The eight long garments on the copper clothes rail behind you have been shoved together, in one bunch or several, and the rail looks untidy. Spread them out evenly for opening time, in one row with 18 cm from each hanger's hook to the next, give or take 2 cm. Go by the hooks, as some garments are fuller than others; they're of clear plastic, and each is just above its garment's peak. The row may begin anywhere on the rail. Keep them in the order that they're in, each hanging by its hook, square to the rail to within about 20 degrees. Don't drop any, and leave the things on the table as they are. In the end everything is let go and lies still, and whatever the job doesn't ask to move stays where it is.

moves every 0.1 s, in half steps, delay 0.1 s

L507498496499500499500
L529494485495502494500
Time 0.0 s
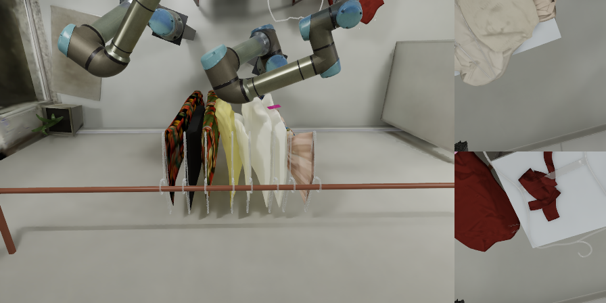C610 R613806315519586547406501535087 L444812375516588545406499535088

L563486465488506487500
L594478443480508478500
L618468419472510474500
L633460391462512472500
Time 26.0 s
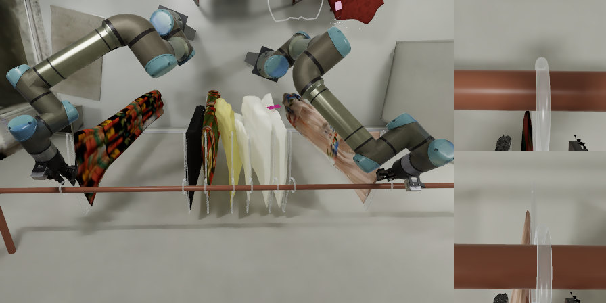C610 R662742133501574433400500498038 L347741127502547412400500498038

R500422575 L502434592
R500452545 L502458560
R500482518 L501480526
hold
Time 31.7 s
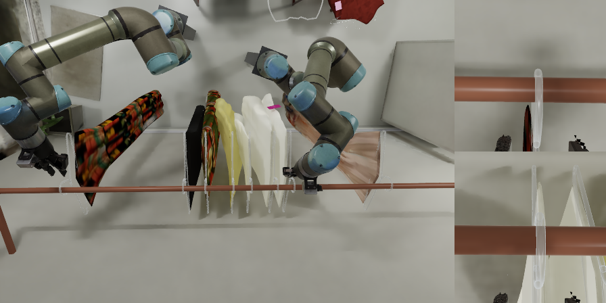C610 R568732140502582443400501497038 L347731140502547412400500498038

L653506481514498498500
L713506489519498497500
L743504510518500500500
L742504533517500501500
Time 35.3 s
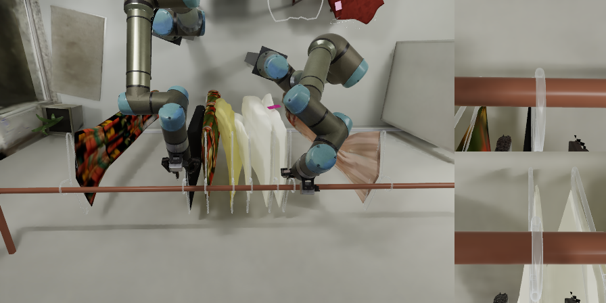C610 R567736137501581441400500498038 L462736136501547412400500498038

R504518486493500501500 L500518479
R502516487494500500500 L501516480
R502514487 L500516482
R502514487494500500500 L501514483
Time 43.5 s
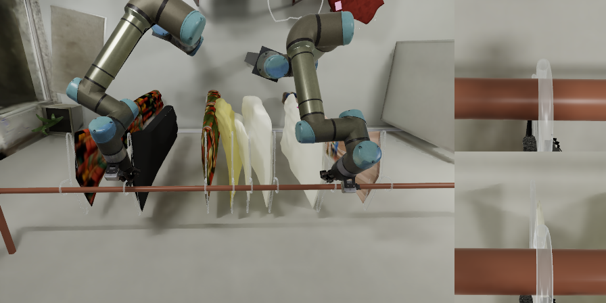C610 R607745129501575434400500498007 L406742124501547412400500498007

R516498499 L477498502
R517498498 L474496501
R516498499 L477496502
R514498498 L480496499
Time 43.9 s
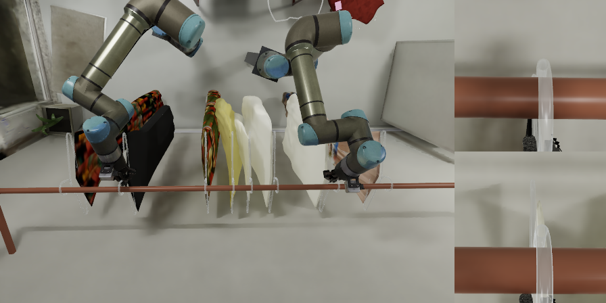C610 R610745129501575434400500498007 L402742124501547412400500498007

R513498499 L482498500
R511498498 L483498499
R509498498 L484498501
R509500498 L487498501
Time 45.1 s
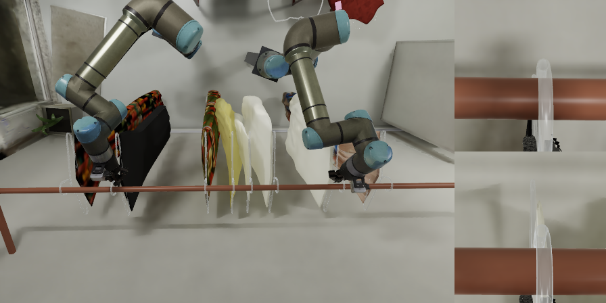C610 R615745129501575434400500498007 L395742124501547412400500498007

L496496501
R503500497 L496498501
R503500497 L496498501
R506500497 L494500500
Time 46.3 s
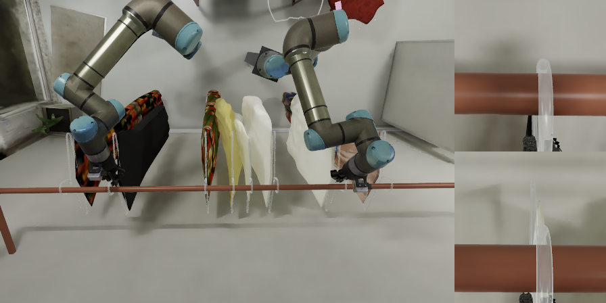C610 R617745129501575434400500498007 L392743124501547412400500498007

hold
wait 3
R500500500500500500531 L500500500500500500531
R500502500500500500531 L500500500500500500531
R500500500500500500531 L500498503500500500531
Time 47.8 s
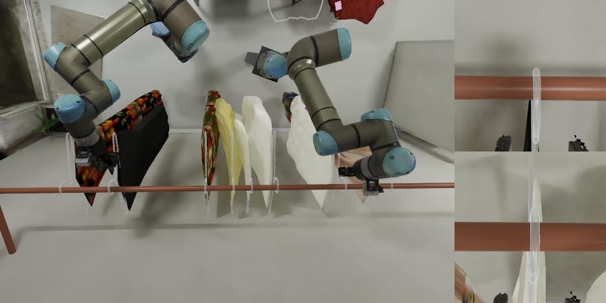C610 R617730144501586449400500498038 L392729146501548412400500499038

R502486514506500500500 L500482524
R500504500
hold
hold
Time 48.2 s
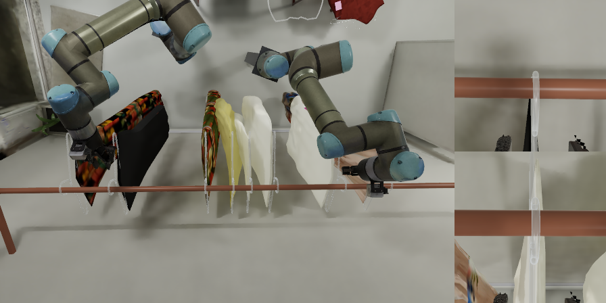C610 R617726147501588453400500498038 L392725151501547412400500499038

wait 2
R496502501
R482504495503498500500
R462506488
R441510483506498500500
R426512480506500500500
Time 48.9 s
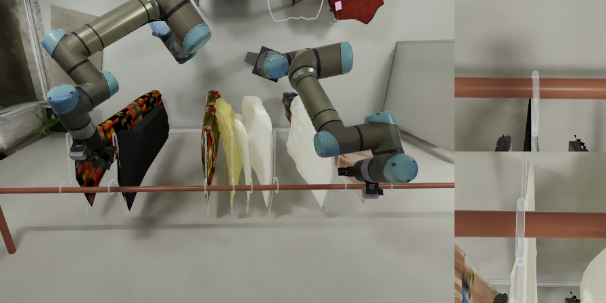C610 R612727146501589454400500497038 L392725151501547412400500499038

R412512480507500499500
R402514483503500497500
R396512486502498496500
R391510490499498496500
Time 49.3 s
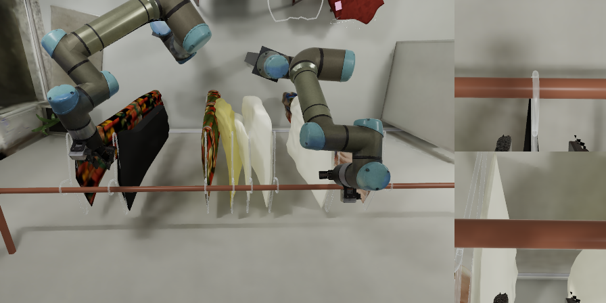C610 R596730142502590457400501497038 L392725151501547412400500499038

R391508490496498496500
R391506495493500495500
R397504499490500498500
R401500500489502499500
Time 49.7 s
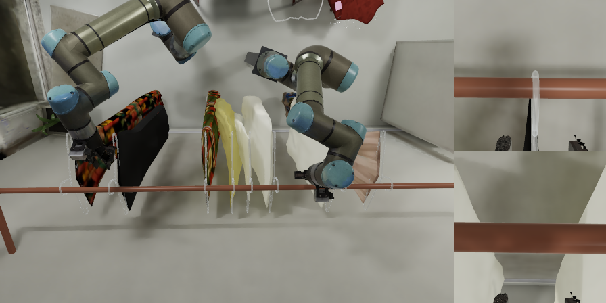C610 R576731141505589455400504496038 L392725151501547412400500499038

R408500502486502502500
R415496504486502502500
R425496506487502504500
R437494505488502505500
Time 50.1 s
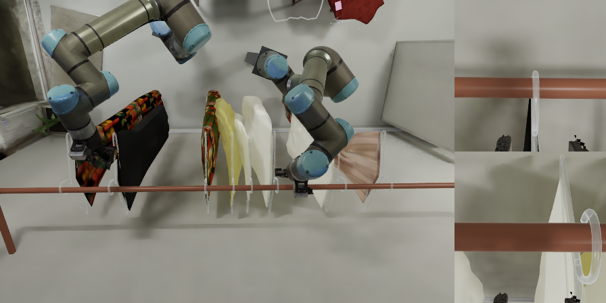C610 R560731141504585447400503497038 L392725151501547412400500499038

R453496505490502504500
R472498501494502503500
R487500501
hold
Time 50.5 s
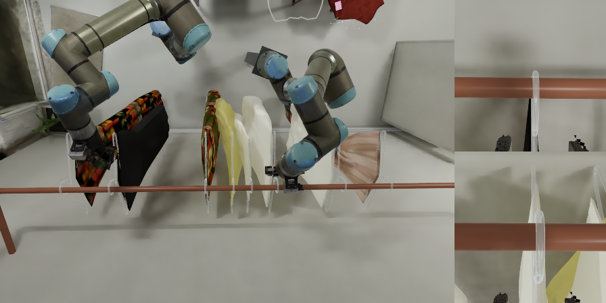C610 R552730142501582443400500498038 L392725151501547412400500499038

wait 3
L504502496
L518508490503498500500
L541514480506498500500
L562520471508496500500
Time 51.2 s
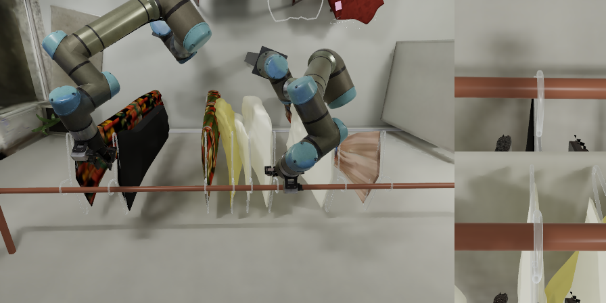C610 R552730142501582443400500498038 L394726150502548412400500498038

L584522465510498502500
L601526463510498502500
L618524464508498503500
L631522466508498503500
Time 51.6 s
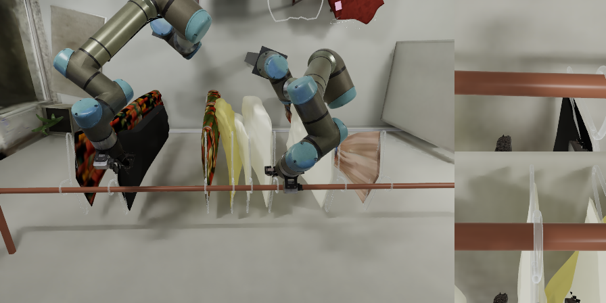C610 R552730142501582443400500498038 L410730143503554416400499496038

L642518469505500503500
L653510479
L659502489497502503500
L659500497496502501500
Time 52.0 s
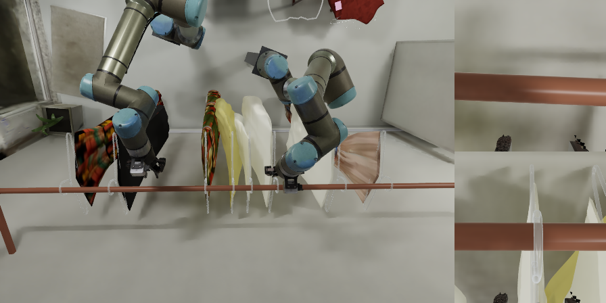C610 R552730142501582443400500498038 L436733138502556417400498496038

L655492508493502501500
L648488518490500498500
L637484527489500497500
L619486531489502497500
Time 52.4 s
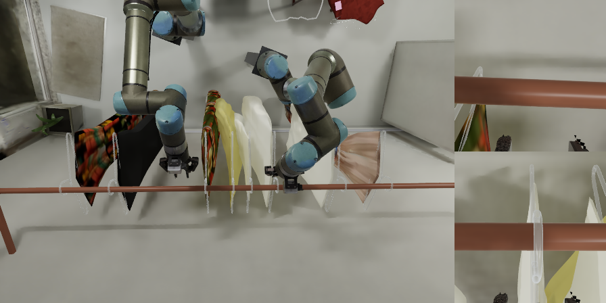C610 R552730142501582443400500498038 L464732140501552415400497497038

L597488531492502497500
L572490524492500497500
L544492517
L519496507
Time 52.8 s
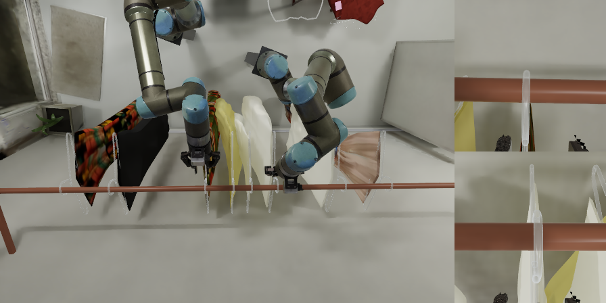C610 R552730142501582443400500498038 L481730145502547412400499498038

L504500502
hold
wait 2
R499508493 L499506490
R498518483 L501512480
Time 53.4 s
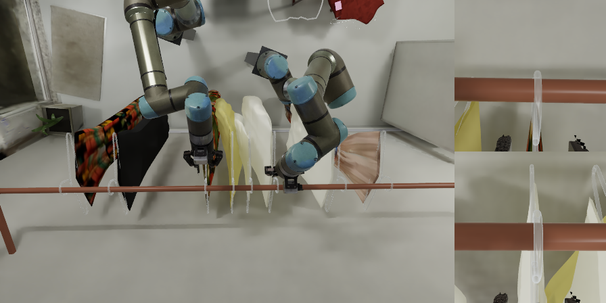C610 R552731142501582443400500498038 L483729146502547412400500498038

R498516486 L501512483
R502514487497500500500 L501514483
R502514487494500500500 L500516479
R502520482494500500500 L499520472
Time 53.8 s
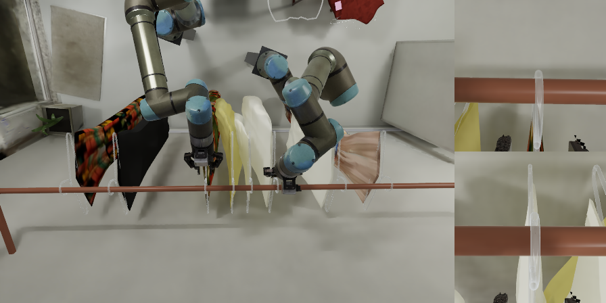C610 R551733139501582442400500498038 L483732143502547412400500498038

R502518482494500500500 L500520470
R502520482494500500500 L500520473
R502520482493498501500 L500520473
R502514487 L500516482
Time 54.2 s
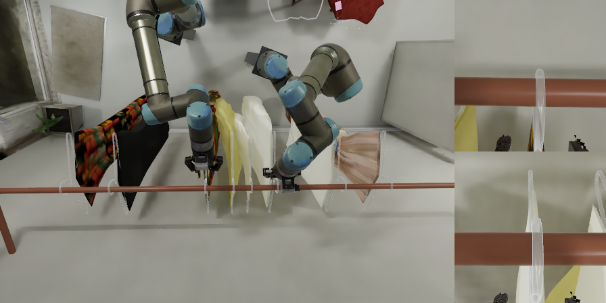C610 R551737136501579439400500498038 L483735138502547412400500498038

R502512487494500500500 L500514482
R501512489 L501514480
R501516486496500498500 L500516479
R502512487497500500500 L501514480
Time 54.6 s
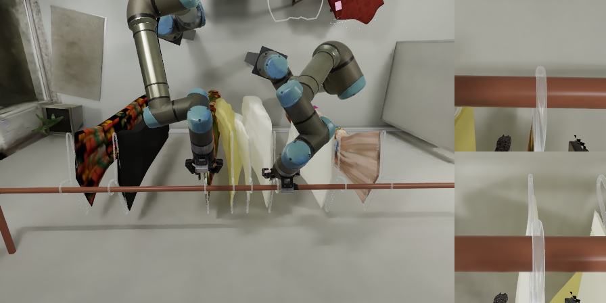C610 R551739134501578437400500498038 L483737134502547412400500498038

R503512489494500500500 L498514483
R502510490 L501512483
R500510492 L498510486
R500508492 L501510486
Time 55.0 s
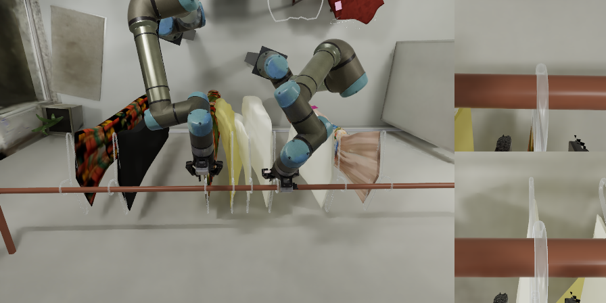C610 R551741132501576435400500498038 L483740131502547412400500498038

R500510492497500500500 L499508490
R502508493 L501510489
R502508493 L499508490
R502506496 L499506490
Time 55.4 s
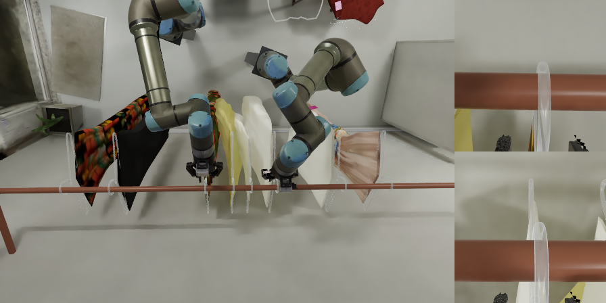C610 R551743130501575434400500498038 L483741130502547412400500498038

R502506496497500500500 L499506493
R502504496497500500484 L499506493500500500484
R500504494499500499484 L499506493500500500484
R500506494500500500485 L499504493500500500485
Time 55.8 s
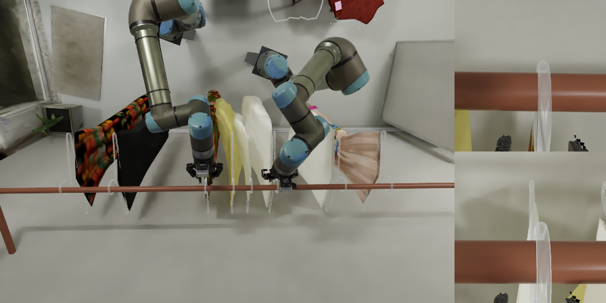C610 R552744129501574433400500498030 L483742128502547412400500498031

R499506496 L500506494
R502506496 L500504494
R502504496 L500506494
R502506496 L500504494
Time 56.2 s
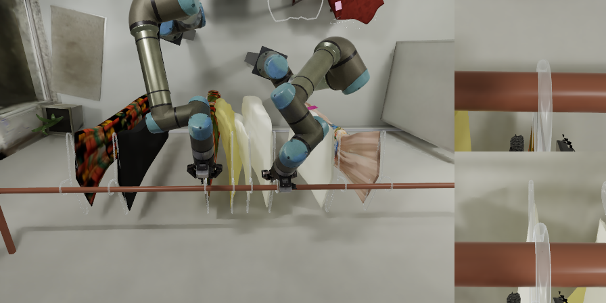C610 R551745129501574433400500498022 L483743127502547412400500498022

R500504497 L500502494
R500506497 L499504493
R502504496 L499504493
R502506496 L499502496
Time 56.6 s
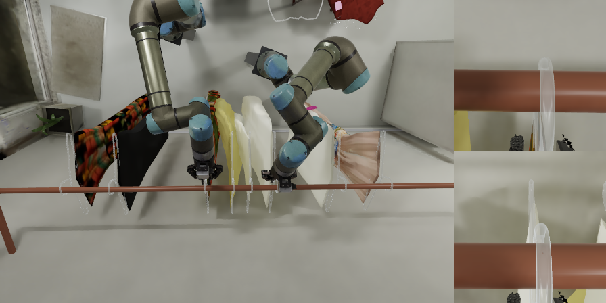C610 R551745128501574433400500498022 L483743126502547412400500498022

R502504496 L499502496
R500504497501500499478 L500502497500500500478
R500500500501500499478 L500500497500500500478
R500500500500500500478 L500500500500500500478
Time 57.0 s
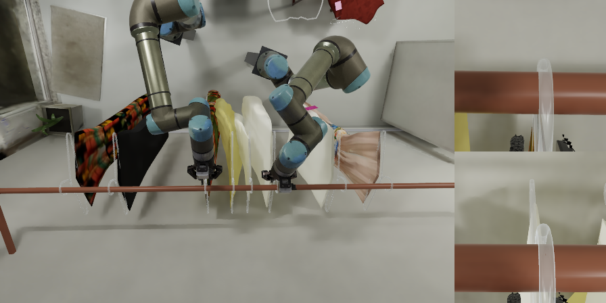C610 R552746128501575433400500498014 L483743126502546411400500498015

R500500500500500500493 L500500500501500501492
R500500500500500500493 L500500500501500501493
R500500500500500500493 L500500500500500500493
hold
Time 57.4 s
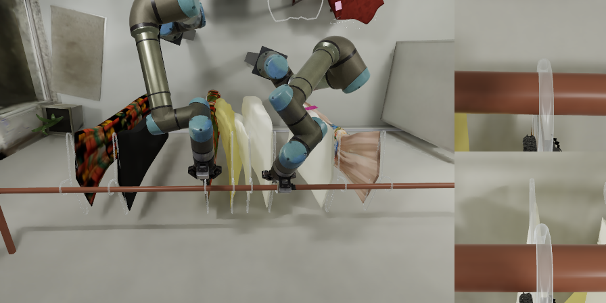C610 R552746128501575433400500498007 L483743126502547412400499498007

hold
hold
hold
hold
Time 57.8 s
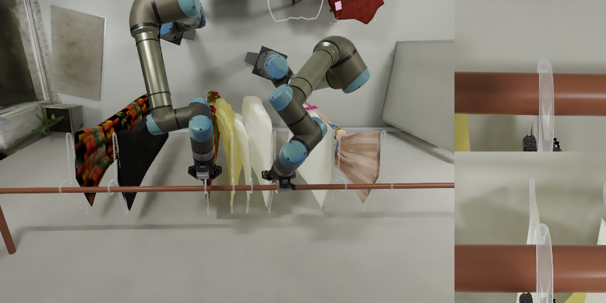C610 R551746128501574433400500498007 L483743126502547411400500498007

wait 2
R507494499 L494496500
R513490499 L487490501
R516490499 L476490500
R511496501 L467492500
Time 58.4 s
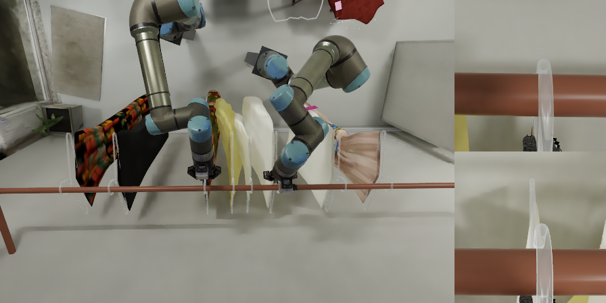C610 R553745128501574433400500498007 L482743126502547412400500498007

R511498501 L466492501
R513500499 L466494501
R514500501 L467494502
R514500501 L466496501
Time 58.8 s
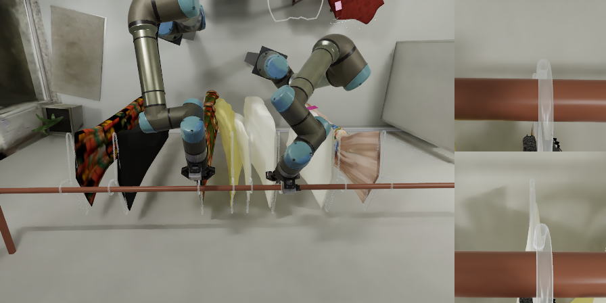C610 R555744128501574433400500498007 L476743125502547412400500498007

R513500502 L466494501
R508500500 L476494503
R508500500 L476494503
R510500499 L474496501
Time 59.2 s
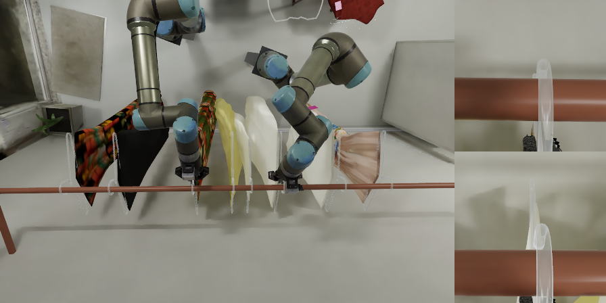C610 R558744128501574433400500498007 L471743125502547412400500498007

R513500499 L466494501
R513500499 L467496502
R514500501 L466494501
R514500501 L466496501
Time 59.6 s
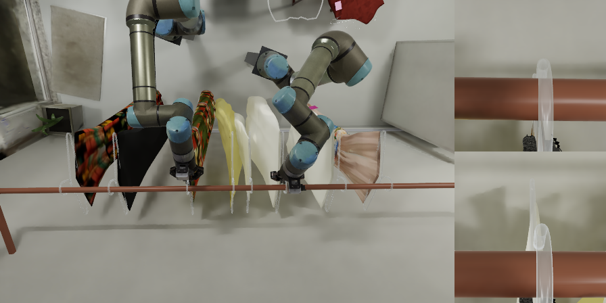C610 R560744128501574433400500498007 L465743125502547412400500498007

R513500502 L466494501
R508500500 L477496502
R508500500 L477496502
R510500499 L474496501
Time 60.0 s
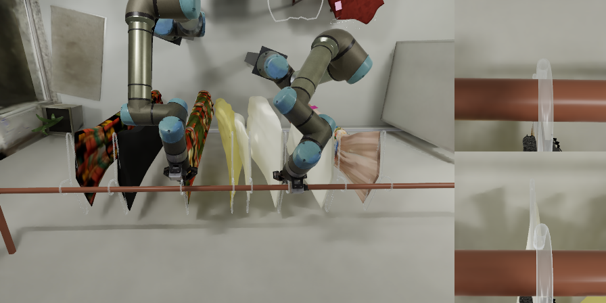C610 R562744128501574433400500498007 L460743125502547412400500498007

R513500499 L464496502
R513500499 L467496502
R513500502 L467496502
R513500502 L467496502
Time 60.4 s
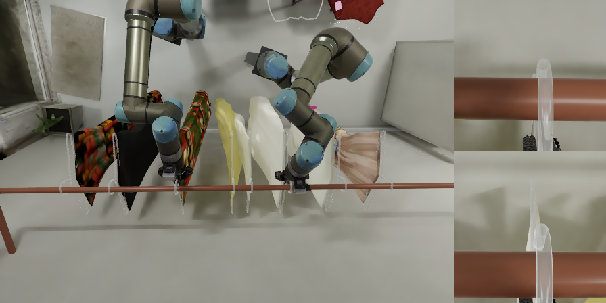C610 R564744128501574433400500498007 L455743125502547412400500498007

R514500501 L467496502
R510500499 L477496502
R507500499 L480496502
R506500500 L480496502
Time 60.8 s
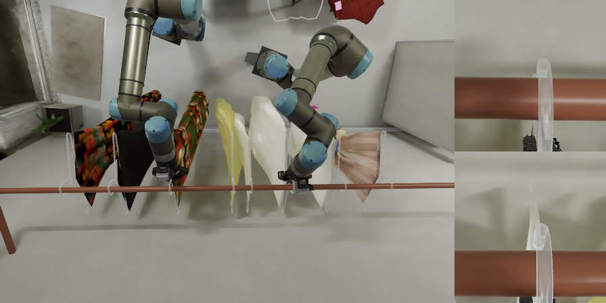C610 R566744128501574433400500498007 L449743125502547412400500498007

R508500500 L474496501
R508500500 L477496502
R508500500 L480496502
R507500499 L483496502
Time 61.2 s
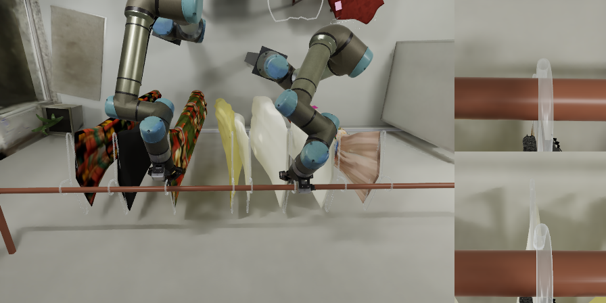C610 R568744128501574433400500498007 L445743125502547412400500498007

R506500500 L483496502
R506500500 L486496502
R506500500 L486496502
R506500500 L489496502
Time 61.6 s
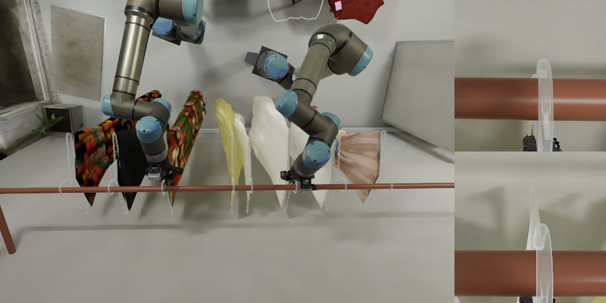C610 R569744128501574433400500498007 L442743125502547412400500498007

L489496502
R503500500 L491496502
L491496502
R503500500 L493496501
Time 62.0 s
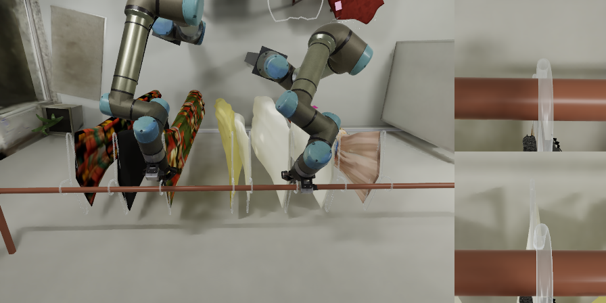C610 R570744128501574433400500498007 L441743125502547412400500498007

L493496501
R503500500 L494496503
L494496503
R503500500 L494496503
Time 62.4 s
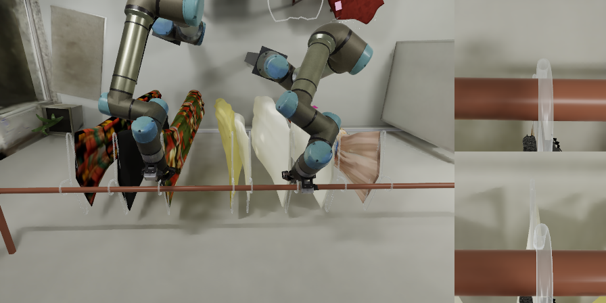C610 R570744128501574433400500498007 L439743125502547412400500498007

L496496501
R503500500 L496498501
R503502500 L497498503
R504502499 L494500503
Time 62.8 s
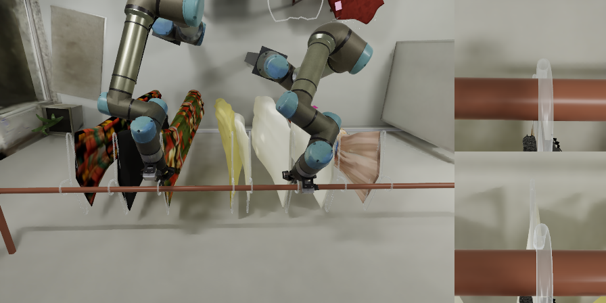C610 R571745128501574433400500498007 L439743125502547412400500498007

R504504499 L494498503
R504502499 L496498501
R503504500 L496498501
R504502502 L496498501
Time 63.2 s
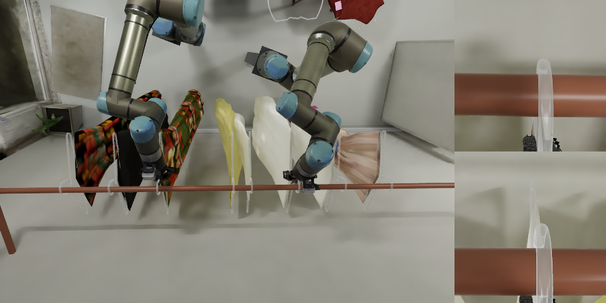C610 R572745128501574433400500498007 L438743125502547412400500498007

L496498501
hold
hold
hold
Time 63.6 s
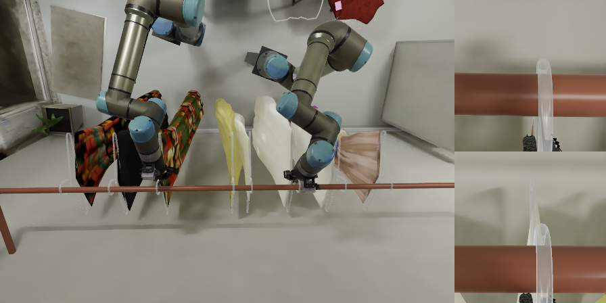C610 R572745128501574433400500498007 L437743125502547412400500498007

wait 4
R500500500500500500531 L500500500500500500531
R500502500500500500531 L500502500500500500531
R500500500500500500531 L500500503500500500531
R500496503501500499519 L500498503503500500521
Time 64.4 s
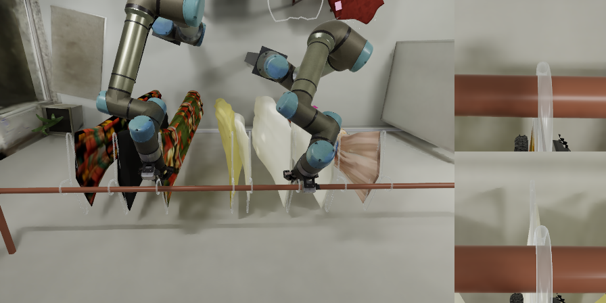C610 R572745128501574433400500498025 L437743125502546411400500498023

R500476521501500499506 L498480531506500500509
R498458537 L498462558510500499500
R497448548 L499450576513500499500
R499446550 L500448578513500499500
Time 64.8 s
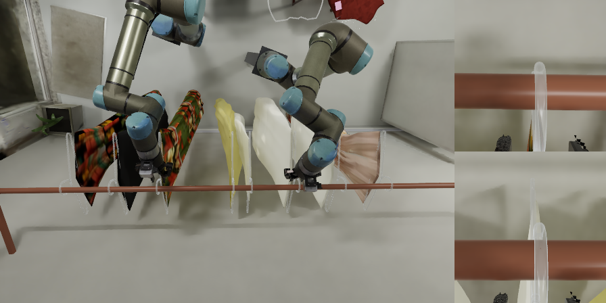C610 R572741132501575434400500498038 L437739132502550414400500498038

R500446551 L499450576513500502500
R499446550 L499450576511500501500
R498466531 L499468547508500500500
R497486511 L500486518
